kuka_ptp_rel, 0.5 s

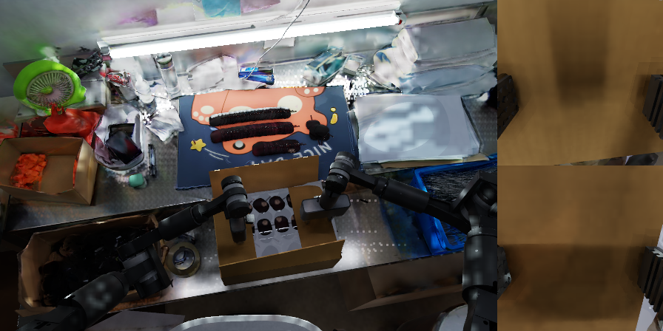R joints -21 63 8 -91 71 88 56, 452 -248 168, 0 1 -100, 12 -99 -1, 73. L joints -124 -106 154 -85 -35 113 6, 416 25 177, -14 -2 -99, -98 -13 14, 73. Camera 53 -19 1314, 47 0 -88, -2 -100 -2

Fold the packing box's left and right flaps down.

R: PTP_REL {A1 0.96, A2 -0.21, A3 0.38, A4 -0.54, A5 0.90, A6 0.90, A7 0.18}
R: GRIP(72.3)
L: PTP_REL {A1 0.22, A2 -1.10, A3 -1.10, A4 0.02, A5 0.93, A6 1.34, A7 0.45}
L: GRIP(72.1)
